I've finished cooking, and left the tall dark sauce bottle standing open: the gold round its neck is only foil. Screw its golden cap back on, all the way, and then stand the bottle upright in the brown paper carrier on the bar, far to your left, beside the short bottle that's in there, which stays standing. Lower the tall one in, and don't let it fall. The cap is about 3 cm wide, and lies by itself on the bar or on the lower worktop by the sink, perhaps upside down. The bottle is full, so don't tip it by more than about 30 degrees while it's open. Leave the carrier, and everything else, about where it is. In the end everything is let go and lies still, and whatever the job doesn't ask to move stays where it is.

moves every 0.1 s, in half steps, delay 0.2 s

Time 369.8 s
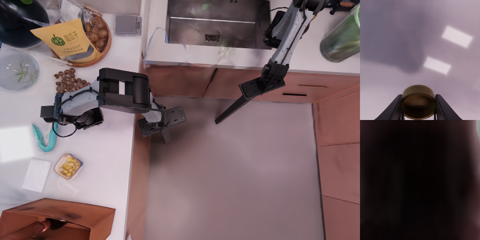C578 R662724417591527531533497406072 L422710292503600504593496536030

R428426523531494492490 L547464571529496496490
R427424524534492494490 L553468574529496493490
R429426521535494496490 L551470575529496493490
R429430516534494497490 L551470575532496493490
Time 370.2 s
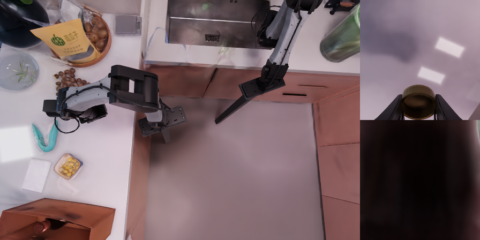C578 R649722420586528542545495411072 L426705300503599515593492537030

R429432516534494497490 L551470575532496493490
R427436514533494499490 L553470574532496493490
R427438512533494499490 L551472575533496492490
R427438512533492502490 L553472577533496492490
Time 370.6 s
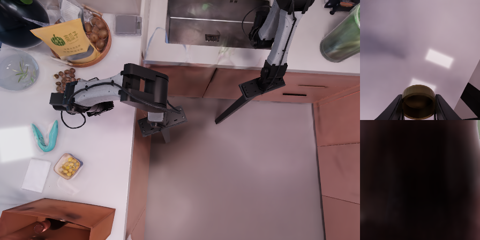C578 R634721423579528555558495419072 L433702309505596526592485536030

R428438510533494502490 L553474574535496490490
R427436509533492504490 L554474575535496490490
R425436507533492504490 L553476574536496489490
R427438506532492506490 L553476574534498487490
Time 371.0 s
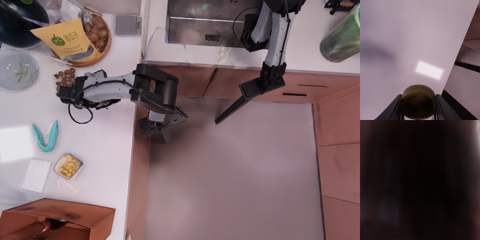C578 R620721424569528567570495429072 L441699318508592538591478534030

R425440505530492507490 L550476574534498487490
R425442505529490509490 L549476576536498489490
R425440505531490510490 L547476574536498489490
R424442503529490512490 L547476574536500489490
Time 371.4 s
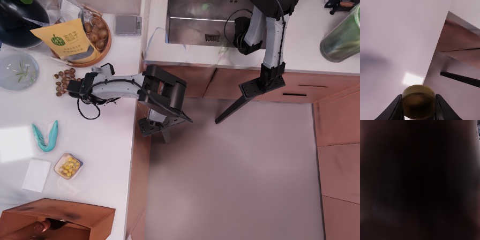C578 R605720425557528577581496441072 L449698327515586549589467531030

R424440503529490512490 L546474573537500490490
R421440504528490513490 L546474573539502488490
R420440505530488515490 L544472572537502487490
R417438505528488516490 L546472573539504486490
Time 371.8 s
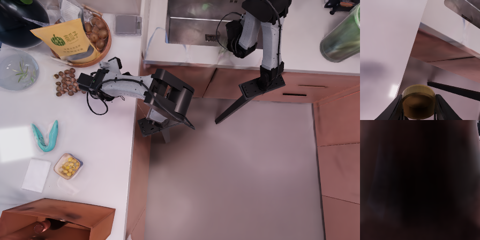C578 R591720423544528585589496455072 L458697336521578559587458525030

R415438507527488518490 L545470570539504486490
R411438506527486521490 L547468569539506486490
R407440505526484519490 L547462569538508483490
R407442502523484519490 L547460569538510483490
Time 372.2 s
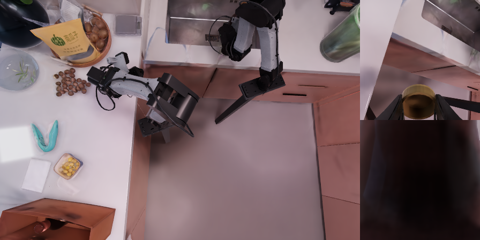C578 R578719421531527591595497469072 L466696344528568568584448517030

R403444499522482521490 L549458566538512483490
R402446498520480522490 L552456562538514483490
R402450495519480521490 L550452561538516483490
R401452492519480521490 L552448560537518481490
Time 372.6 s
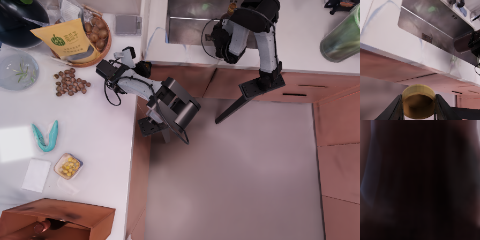C578 R564718419517526595598498483072 L474694352538557573579439506030

R397454491517480523490 L553444555536520483490
R398454490516480524490 L555442552536522483490
R398454487515480526490 L556438548536524483490
R398454484515480526490 L558436546536526483490
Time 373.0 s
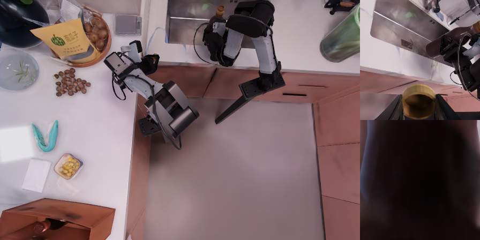C578 R550718416503525597600498498072 L483691359549544575573432493030

R401458481515480526490 L557436544533528483490
R399460477513480524490 L560436541531530485490
R397458476514480527490 L561436536529530485490
R396452477514480530490 L562436532529532485490
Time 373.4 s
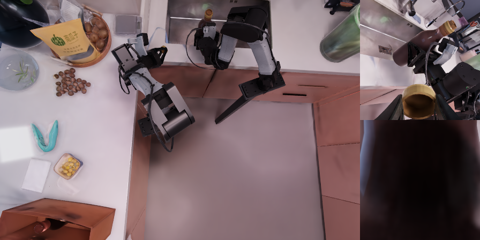C578 R537719411489525596599498512072 L492686365561532573565427478030

R396458477511480530490 L568432531529536485490
R402464477511480530490 L573428531531538485490
R419462484511486530490 L563432525529532488490
R441472492509492529490 L561424523532532490490
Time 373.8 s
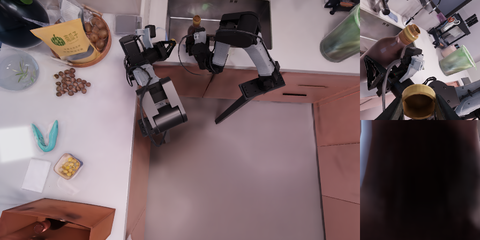C578 R524722405476526593596497526072 L501681369573521565554424464030

R459476502509498529490 L558424521531532492490
R465476507508502531490 L558426521528534492490
R468464510510502532490 L540434518528524495490
R471458509510504532490 L535436514527522496490
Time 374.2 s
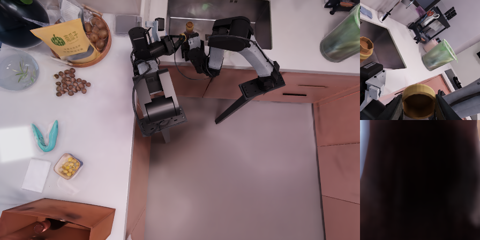C578 R519729402470528591594494534072 L511676373583512554542422454030

R475464508506502526490 L533442510524520497490
R479472506506502524490 L535446509524520497490
R480478504504502520490 L530450507523518498490
R480478504506502518490 L523456504521514500490
